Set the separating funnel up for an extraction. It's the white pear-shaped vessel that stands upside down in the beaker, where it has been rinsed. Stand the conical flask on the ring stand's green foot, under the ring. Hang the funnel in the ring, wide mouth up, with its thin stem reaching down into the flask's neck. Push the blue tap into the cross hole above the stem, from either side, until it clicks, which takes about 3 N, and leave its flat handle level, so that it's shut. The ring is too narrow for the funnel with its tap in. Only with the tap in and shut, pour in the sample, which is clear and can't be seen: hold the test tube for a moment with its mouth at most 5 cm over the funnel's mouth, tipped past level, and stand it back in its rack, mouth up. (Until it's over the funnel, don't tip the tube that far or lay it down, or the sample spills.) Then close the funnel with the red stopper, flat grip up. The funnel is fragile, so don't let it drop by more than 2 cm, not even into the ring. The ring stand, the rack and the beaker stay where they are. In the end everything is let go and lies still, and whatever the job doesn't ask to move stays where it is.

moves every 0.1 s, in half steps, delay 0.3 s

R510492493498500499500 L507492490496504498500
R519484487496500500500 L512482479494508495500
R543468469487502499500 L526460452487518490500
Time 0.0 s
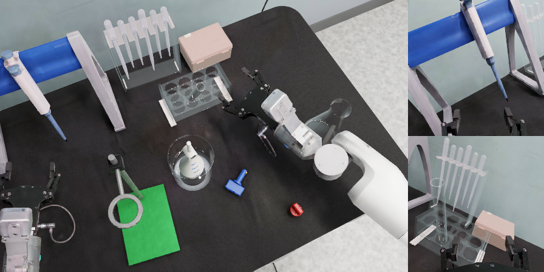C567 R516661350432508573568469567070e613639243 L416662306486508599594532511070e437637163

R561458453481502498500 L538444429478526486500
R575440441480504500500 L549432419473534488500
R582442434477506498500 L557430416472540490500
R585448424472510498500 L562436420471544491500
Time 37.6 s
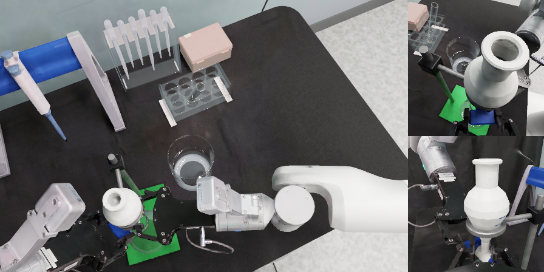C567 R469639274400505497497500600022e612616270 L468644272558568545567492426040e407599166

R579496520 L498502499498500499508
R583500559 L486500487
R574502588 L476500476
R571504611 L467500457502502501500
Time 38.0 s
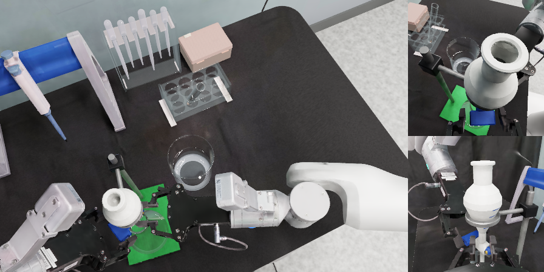C567 R477638276400505496496500600022e617613269 L468644272558568545567492426055e407598166

R570502613 L465500441504506500500
R568496616 L500506423509516500500
R568494616 L538510412512526497500
R568492616 L573520425511526496500
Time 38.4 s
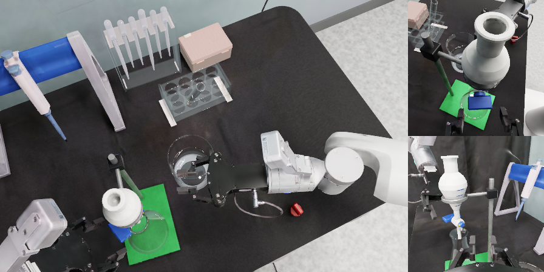C567 R492640291400505495496501600022e625608266 L463643266559567545566493425057e407594160

R568494616 L584528450510520498500
R551500606507510499500 L604530492506512496500
R537508598511516496500 L614532525502506496500
R512524576517522492511 L623530542501504494500
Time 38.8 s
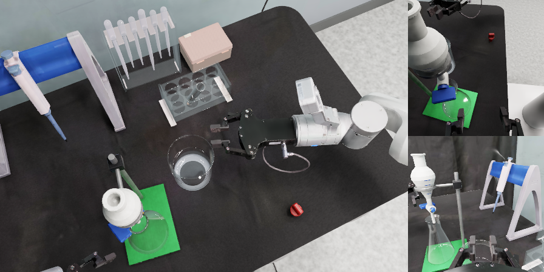C567 R506641313400506496496501600022e626606267 L471645253566563542554500416057e408589151

R494536567524532491511 L626532548
R477546547525534489516 L623536549
R471558531521534487510 L624536547502500496500
R474544515515524491509 L620540550501500498500e565590589
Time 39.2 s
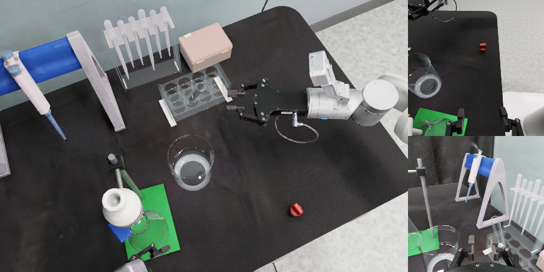C567 R512645332401510512511491599028e623608268 L493652258568561541551500414057e410602162

R480530504509514495505 L619546547497502501500
R493514501503506497500 L616548550497502501495
R495506496 L613552551497502503495
L605550549496500505494
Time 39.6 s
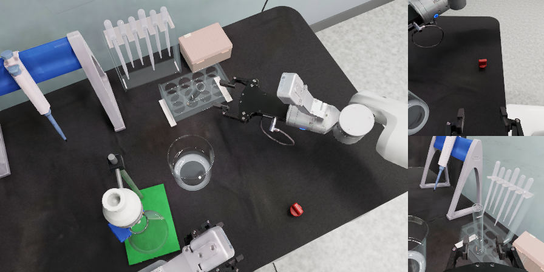C567 R508654340407513535531476592043e621611268 L516660269568561542552501414057e420620180

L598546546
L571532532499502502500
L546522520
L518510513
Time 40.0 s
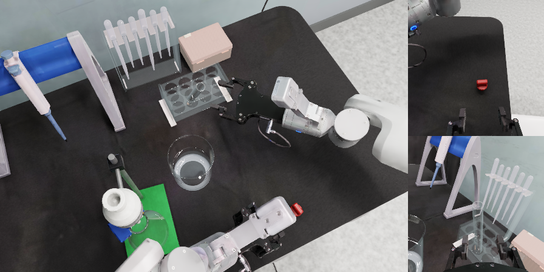C567 R507655340408514537532475591044e621611268 L537671279566563540552500414052e436630196

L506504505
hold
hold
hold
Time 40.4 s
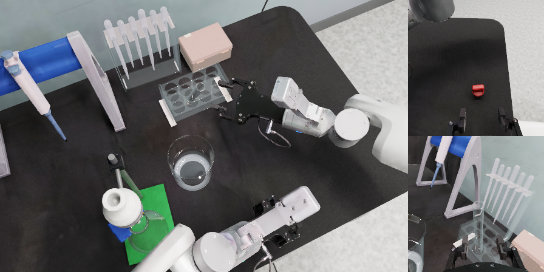C567 R507655339408514536532475591044e621611268 L545675283566564539551500414051e443632202

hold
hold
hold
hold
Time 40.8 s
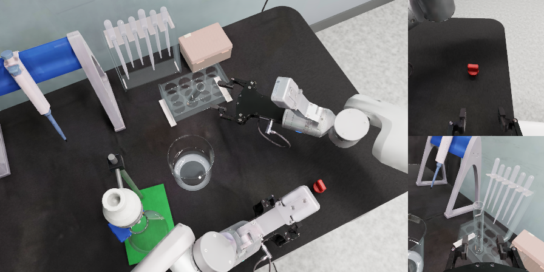C567 R507655339408514536532475591044e621611268 L545675283566564539551500414051e444632202

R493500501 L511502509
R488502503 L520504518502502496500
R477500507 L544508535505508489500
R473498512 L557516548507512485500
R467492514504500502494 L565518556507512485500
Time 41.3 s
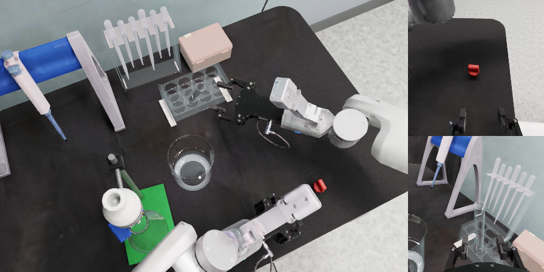C567 R506656339408514536532475591044e620612268 L546675284567563539551500414051e445632204

R468488518504500500494 L567520556507510485500
R468488518504500500494 L557522543505506489493
R466488518 L547524528502504495493
R471490516 L534522517500502500491
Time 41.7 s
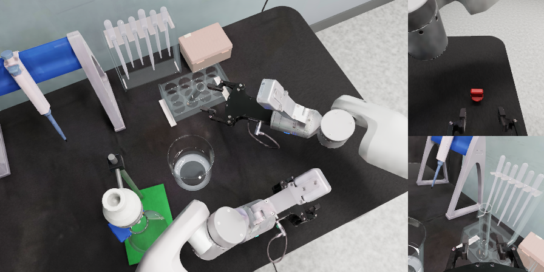C567 R501658340408515535531475592041e616614269 L558677294576553537544500410051e454632211

R478488514 L527518512497500501494
R490486513502502501462 L515510505498500499460
R496486509502502501462 L507504499500500500460
R499486508504500502475 L501502498500500500472
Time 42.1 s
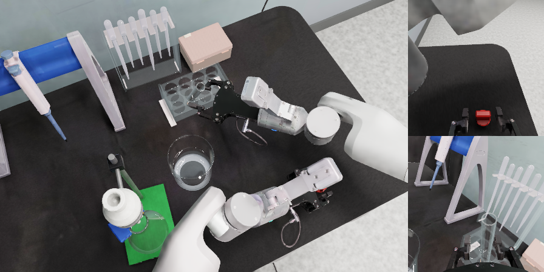C567 R496659341408515535531474592037e611616271 L566681300578550537542500409043e464631216

R498486505504500502483 L501502498500500500477
R499488506502500501483 L502502496498500499477
R498488505501500503483 L502502496498500499477
R498488505
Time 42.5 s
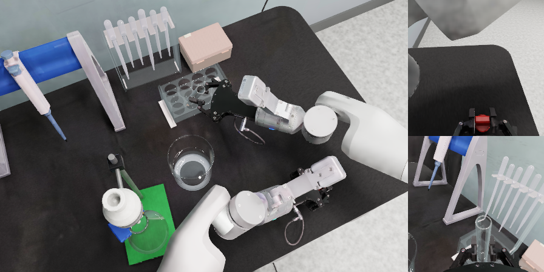C567 R495658342408515536531474591017e610616271 L568682301578550537542501409023e466631217

R500492504
R500494504
R499496502
hold
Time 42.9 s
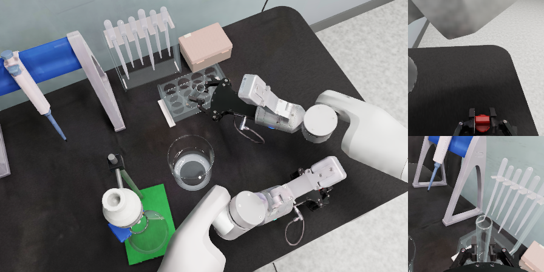C567 R495658342408514536531474591017e610616271 L568682301578550537542500409023e467631217

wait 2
R498498504495500498490 L490490493
R498498505489500495490 L484480486
R497488507484500491490 L462456472
R499480508481500489490 L446436458
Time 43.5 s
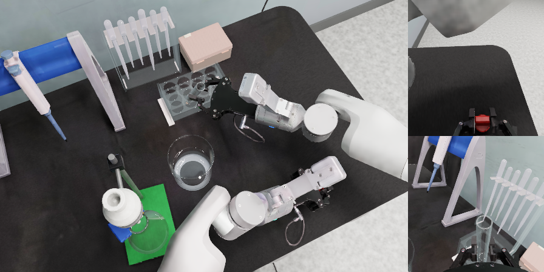C567 R495657343408514536532474591017e610615272 L568682300578550536542500409023e465631216

R497466507484500491490 L420448444506496496490
R497462507486500492490 L408462432506494496490
R495456506486498492490 L398478425502492496490
R497450507485498493490 L398474430502494495490
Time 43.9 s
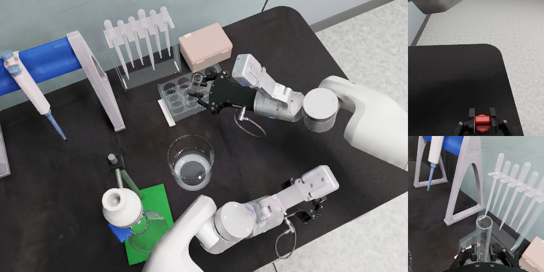C567 R494655344409523534531483594017e611613273 L562676294578551535542499409023e456632212

R496442509489500495490 L391476440503494497490
R497440507490500493490 L388474447
R497430501495498496490 L383472452
R499418497 L379474457
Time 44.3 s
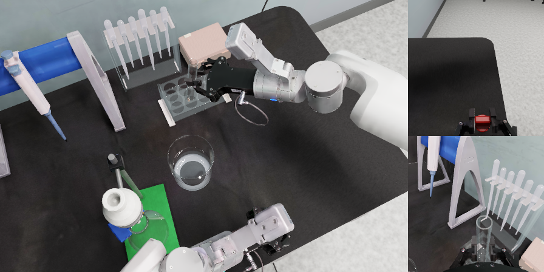C567 R493646346411533531530492595017e611607275 L540670278578548540546499411023e435631193

R495430476508498497490 L380470459502496501490
R490444458516498494490 L382466460
R485460432526494490490 L384458461
R482466417535492490490 L385454464
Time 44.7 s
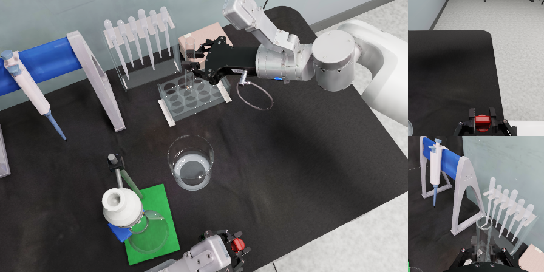C567 R492632346412536529529494595017e613602277 L517665267578547541547499412023e420621176

R479470405538490489490 L387446464
R481474401537490486490 L387442464
R481474401536492488490 L389438468
R479468405538492489490 L394438472503496503490
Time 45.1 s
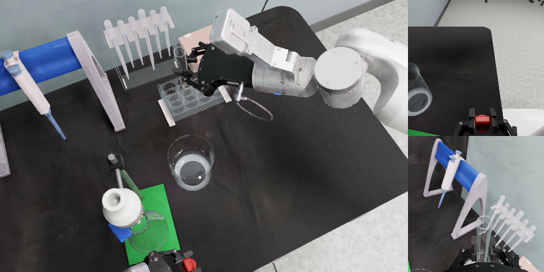C567 R489622333413535535526472592017e617600275 L495657258578547541547498412023e411606161

R477470404538490489490 L407426487503492503490
R476470406538490489490 L418414498503490503490
R474476416537492490490 L437396513505486504490
R468478424539494491490 L448388523502482505490
